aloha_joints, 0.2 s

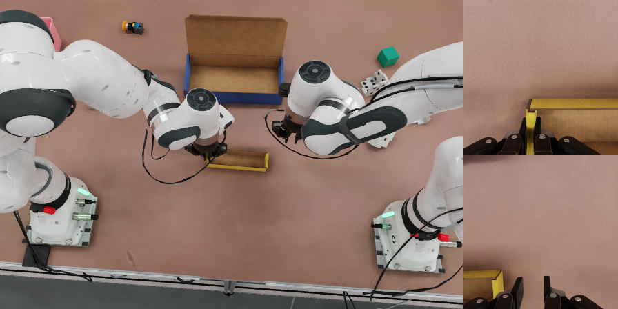R joints 96 -2 -38 -151 -2 149 62, 218 -162 107, 0 -2 -100, -2 -100 2, 26. L joints -79 17 9 -144 -9 160 -61, 174 99 24, 0 0 -100, -1 -100 0, 10. Camera -302 3 1166, 39 1 -92, 7 -100 2
[-1.381, 0.301, 0.151, -2.507, -0.159, 2.790, -1.063, 0.11, 1.681, -0.036, -0.658, -2.635, -0.027, 2.601, 1.077, 0.30]

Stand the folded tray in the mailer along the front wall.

[-1.399, 0.211, 0.192, -2.515, -0.117, 2.708, -1.081, 0.00, 1.622, -0.096, -0.727, -2.705, -0.113, 2.626, 0.968, 0.38]
